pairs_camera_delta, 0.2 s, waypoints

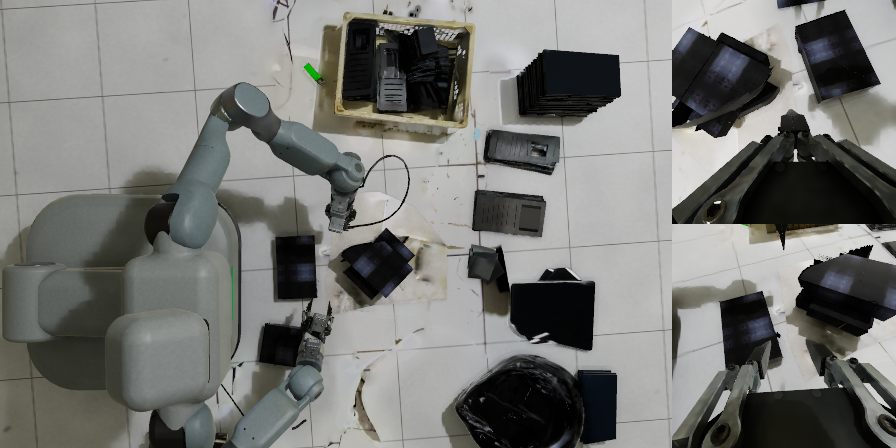R -48 244 1903, 13 -67 73, 98 22 3, 52. L 6 18 1898, -7 52 85, -97 -22 5, 0. Camera 2021, 3 2 -100

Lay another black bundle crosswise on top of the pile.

R: position x=-15 y=+5 z=+15 rotation rx=-1.4 ry=+0.0 rz=-5.0 grip=-2 | L: position x=-41 y=+0 z=+19 rotation rx=-2.4 ry=-2.0 rz=-4.7
